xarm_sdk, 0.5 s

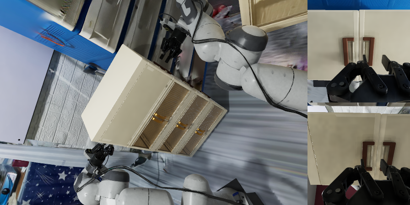R 653 30 716, -25 97 -1, 2 -1 -100, 42. L 516 584 731, 24 -97 0, 0 0 100, 42. Camera -139 -144 1373, 64 36 -67, -35 -64 -68
right.set_servo_cartesian([652.6, 30.1, 716.4, -90.8, -0.7, 14.4])
right.set_gripper_position(409)
left.set_servo_cartesian([516.1, 583.8, 731.1, 90.2, 0.0, 13.8])
left.set_gripper_position(403)

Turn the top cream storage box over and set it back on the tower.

right.set_servo_cartesian([655.9, 31.5, 727.0, -90.0, 0.4, 14.4])
left.set_servo_cartesian([516.5, 583.2, 731.1, 90.1, 0.0, 13.9])
